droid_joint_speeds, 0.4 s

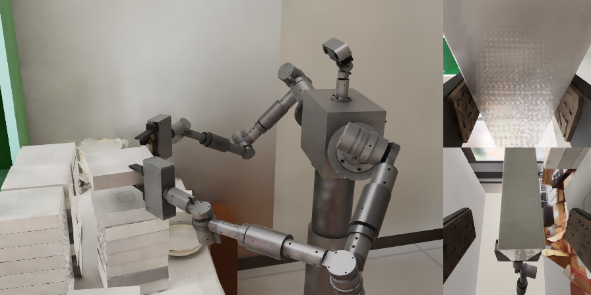R joints 134 -93 -91 -81 80 41 42, 674 6 430, 49 87 0, 0 0 -100, 72. L joints 62 56 -60 -95 15 -12 14, 677 217 431, 59 -81 -1, 0 1 -100, 41. Torso joints 227. Base. Camera 552 1540 990, -8 -94 -34, -100 9 0

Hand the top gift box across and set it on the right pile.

[0.01, -0.02, 0.00, 0.04, -0.01, -0.01, -0.01, 0.16, -0.03, 0.01, 0.02, -0.01, 0.01, 0.04, 0.00, 1.00, 0.000, 0.000, 0.000, 0.000]
